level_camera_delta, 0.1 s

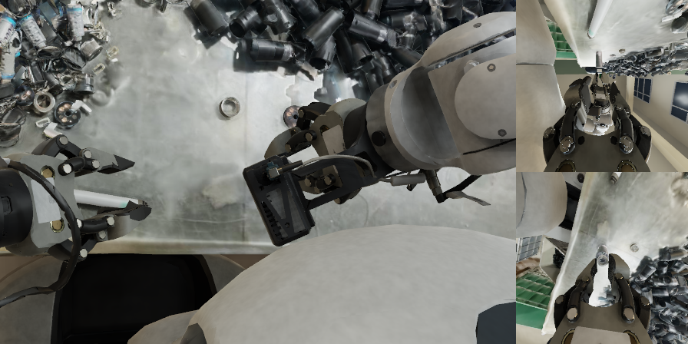R 252 634 77, -28 95 -13, -43 0 91, 19. L 86 609 49, 82 54 18, -21 0 98, 29. Camera 715, 33 94 10, 94 -33 0

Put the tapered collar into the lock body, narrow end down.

R500502499500500500489 L500500500500500500501
